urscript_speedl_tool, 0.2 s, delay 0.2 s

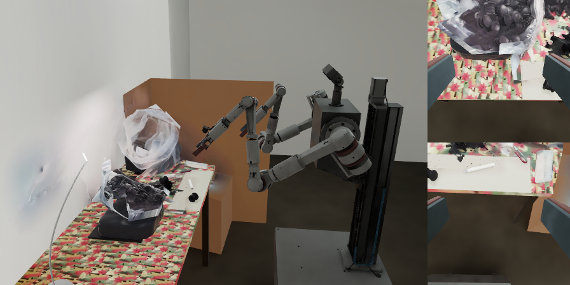R 149 663 1954, -64 76 8, 11 -1 99, 78. L -79 602 1534, -68 73 9, 13 0 99, 78. Base. Head 0 46. Camera 955, 0 34 94, 100 0 0

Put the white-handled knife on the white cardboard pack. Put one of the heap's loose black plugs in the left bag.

speedl(in_tool([0.000, 0.000, 0.000, 0.00, 0.00, 0.00]), a=5) # right
rq_move(0) # right
speedl(in_tool([0.000, 0.000, 0.000, 0.00, 0.00, 0.00]), a=5) # left
rq_move(1) # left
set_base([0.047, -0.012, 0.00])
set_head([0.00, 0.00])
